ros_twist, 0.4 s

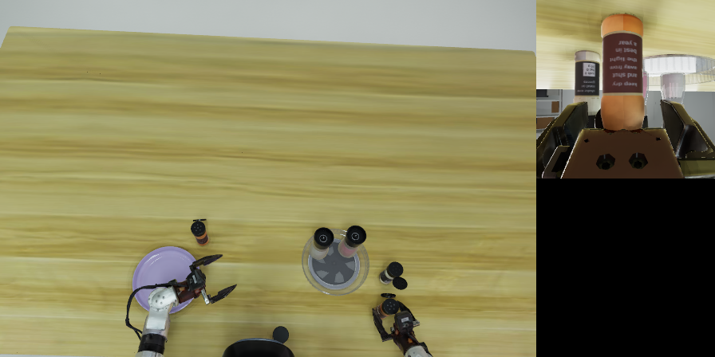R 210 -334 78, 85 29 -45, -32 95 1, 65. L 265 100 165, 50 -86 -11, 86 50 0, 78. Camera 21 -2 1218, 44 0 -90, 5 -100 2

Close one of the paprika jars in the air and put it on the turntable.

right_twist: {linear: {x: -0.001, y: -0.003, z: -0.001}, angular: {x: 0.00, y: 0.00, z: 0.00}}
right_gripper: {position: 0.009}
left_twist: {linear: {x: 0.010, y: -0.078, z: -0.005}, angular: {x: 0.08, y: 0.05, z: -0.10}}
left_gripper: {position: 0.022}
